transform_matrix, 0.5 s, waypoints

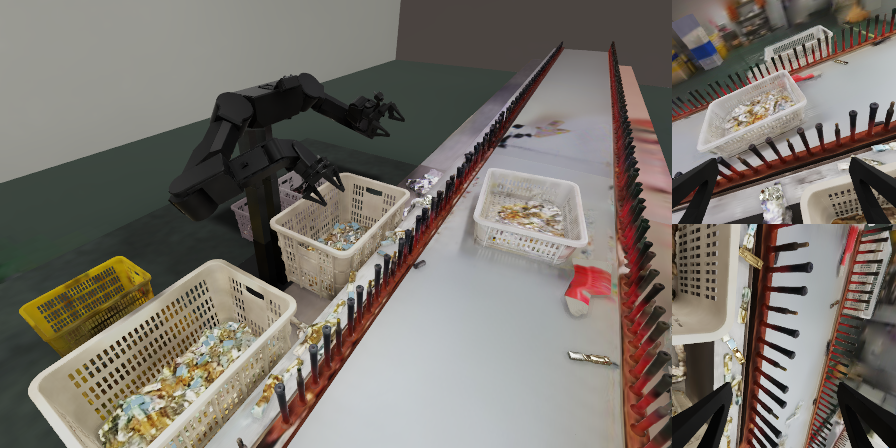R 558 -237 475, 71 18 -68, 67 15 73, 82. L 535 216 555, 96 -2 -29, -12 -94 -33, 100. Base. Camera 1062 -968 980, -46 69 -56, 83 56 0
right matrix: -0.234 0.665 0.709 0.558 0.972 0.151 0.180 -0.237 0.013 0.731 -0.682 0.475; gripper: 0.082
left matrix: 0.269 -0.124 0.955 0.535 -0.349 -0.937 -0.023 0.216 0.898 -0.328 -0.295 0.555; gripper: 0.100
base: 0.000 0.000 0.000

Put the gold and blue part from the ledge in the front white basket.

right matrix: -0.412 0.885 0.219 0.621 0.898 0.353 0.264 -0.285 0.156 0.305 -0.939 0.378; gripper: 0.053
left matrix: 0.268 -0.123 0.955 0.535 -0.349 -0.937 -0.023 0.216 0.898 -0.328 -0.295 0.555; gripper: 0.099
base: 0.000 0.000 -0.001
